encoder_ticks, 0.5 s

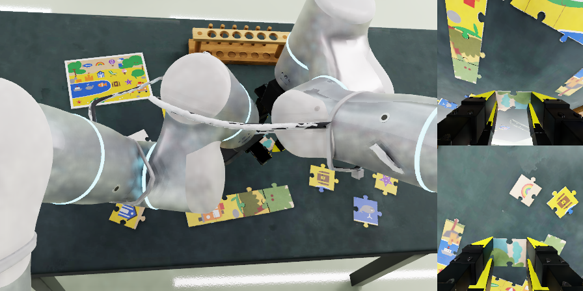R joints 61 -66 -41 100 6 42 88, 604 -49 66, -1 1 -100, -86 -51 0, 56. L joints -27 -58 25 110 4 88 -134, 585 -18 71, 26 -43 -87, 85 52 -1, 55. Camera 145 206 850, 48 -16 -86, -7 -99 15
2739,1296,1584,3183,2116,2522,3053,56,1746,1386,2330,3304,2091,3048,519,55

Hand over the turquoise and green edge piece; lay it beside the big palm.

2739,1296,1584,3183,2116,2522,3053,50,1746,1386,2330,3304,2091,3048,519,71
